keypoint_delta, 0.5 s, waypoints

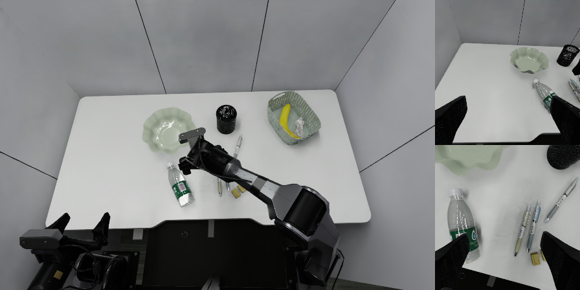R -64 731 292, -8 95 30, 94 -3 34, 86. L -346 618 92, 4 47 88, 100 -7 0, 100. Camera 899, -2 90 43, 100 2 0

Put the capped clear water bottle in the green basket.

R427558461491494490473501509 L500500500
